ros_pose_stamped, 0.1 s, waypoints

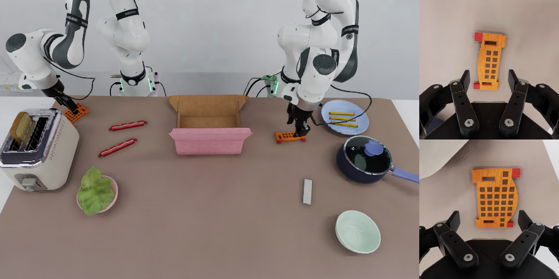R 298 -612 58, -9 5 -99, -58 -81 1, 87. L 396 316 60, -6 1 -100, -98 -21 5, 63. Camera 1052 -32 900, -58 1 -81, 0 100 2
right_pose: {position: {x: 0.2978, y: -0.6122, z: 0.0577}, orientation: {x: -0.951, y: 0.306, z: 0.051, w: 0.011}}
right_gripper: {position: 0.0874}
left_pose: {position: {x: 0.3957, y: 0.3161, z: 0.0600}, orientation: {x: 0.778, y: -0.628, z: -0.026, w: 0.014}}
left_gripper: {position: 0.0632}

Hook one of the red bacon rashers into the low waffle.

right_pose: {position: {x: 0.3177, y: -0.5522, z: 0.1077}, orientation: {x: -0.946, y: 0.320, z: 0.059, w: 0.006}}
right_gripper: {position: 0.0876}
left_pose: {position: {x: 0.4037, y: 0.3121, z: 0.0700}, orientation: {x: 0.835, y: -0.539, z: -0.107, w: 0.024}}
left_gripper: {position: 0.0629}
